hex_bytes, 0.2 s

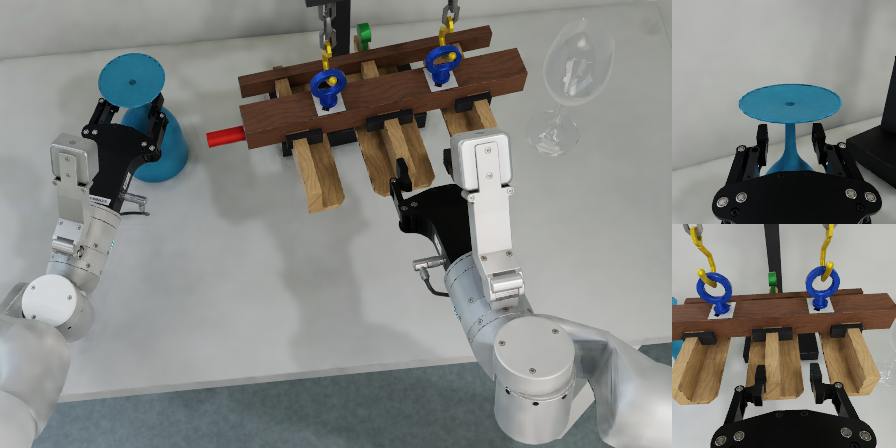R 88 781 451, -22 32 92, 97 1 23, 39. L -232 914 622, 26 -16 95, 96 1 -27, 39. Camera 1040, 0 89 45, 100 0 0

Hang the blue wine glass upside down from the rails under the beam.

75D8E080A7D98307E96877FC7FC816800800800693
